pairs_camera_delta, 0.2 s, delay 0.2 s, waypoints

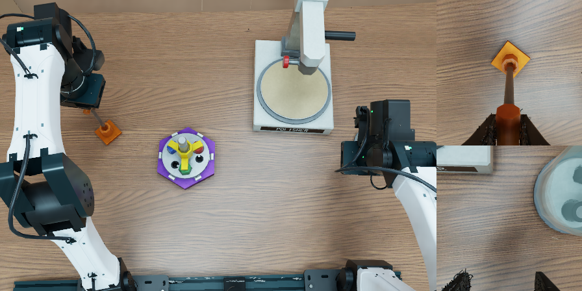R 300 27 818, 3 3 100, 100 3 -3, 42. L -282 -89 812, -1 31 95, 99 15 -4, 14. Camera 903, 1 -33 -94

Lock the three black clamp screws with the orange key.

R: position x=+0 y=+1 z=+0 rotation rx=-0.2 ry=-0.2 rz=-0.3 grip=-1 | L: position x=+0 y=+6 z=+11 rotation rx=+0.5 ry=+0.3 rz=+0.0 grip=-14
